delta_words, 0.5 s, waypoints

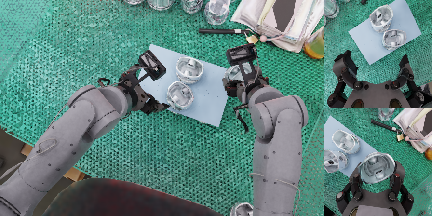R 210 936 264, -17 80 58, 96 0 28, 79. L -26 934 233, 49 77 41, 65 -1 -76, 120. Camera 1075, 0 98 19, 100 0 0

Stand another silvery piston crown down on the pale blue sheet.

R left 37 up 19 near 5 tipaway 1 ccw 4 tipleft 1 close 39 L left 130 up 9 away 46 tipaway 2 ccw 5 tipright 1 open 1
